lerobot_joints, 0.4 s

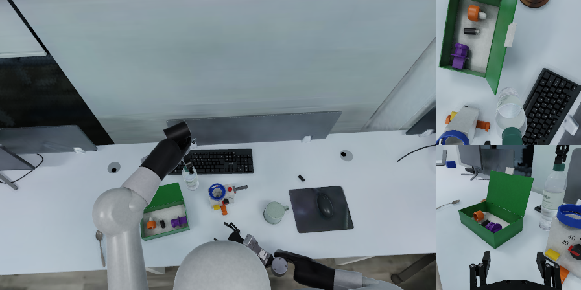R joints 12 63 -71 -124 32 -16 -15, 285 -8 122, 57 81 -13, 82 -58 -1, 68. L joints -116 5 136 -46 118 -51 72, 548 127 236, 0 0 -100, 90 43 0, 68. Camera 55 -5 1252, 50 0 -87, -4 -100 -2
{"right_j1.pos": 12.0, "right_j2.pos": 63.4, "right_j3.pos": -71.5, "right_j4.pos": -124.1, "right_j5.pos": 31.7, "right_j6.pos": -15.7, "right_j7.pos": -15.0, "right_grip.pos": 99, "left_j1.pos": -115.5, "left_j2.pos": 4.7, "left_j3.pos": 135.9, "left_j4.pos": -45.7, "left_j5.pos": 118.2, "left_j6.pos": -50.7, "left_j7.pos": 72.0, "left_grip.pos": 98}

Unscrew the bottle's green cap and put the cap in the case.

{"right_j1.pos": 12.0, "right_j2.pos": 63.4, "right_j3.pos": -71.5, "right_j4.pos": -124.1, "right_j5.pos": 31.7, "right_j6.pos": -15.7, "right_j7.pos": -15.0, "right_grip.pos": 100, "left_j1.pos": -114.1, "left_j2.pos": 5.2, "left_j3.pos": 135.1, "left_j4.pos": -46.3, "left_j5.pos": 117.5, "left_j6.pos": -51.0, "left_j7.pos": 69.9, "left_grip.pos": 100}
